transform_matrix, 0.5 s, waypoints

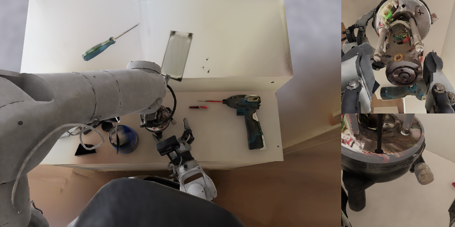R 366 55 48, 76 64 -13, 65 -73 21, 120. L 361 105 178, 1 -1 -100, 97 25 1, 54. Camera 194 -4 984, 22 7 -97, 29 -96 0
right matrix: -0.037 0.653 0.756 0.366 0.245 -0.728 0.641 0.055 0.969 0.209 -0.133 0.048; gripper: 0.120
left matrix: -0.248 0.969 0.012 0.361 0.969 0.249 -0.012 0.105 -0.014 0.008 -1.000 0.178; gripper: 0.054

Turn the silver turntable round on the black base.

right matrix: -0.039 0.653 0.756 0.366 0.244 -0.728 0.641 0.055 0.969 0.209 -0.131 0.048
left matrix: 0.101 0.995 0.002 0.358 0.995 -0.101 0.000 0.111 0.000 0.002 -1.000 0.177; gripper: 0.014
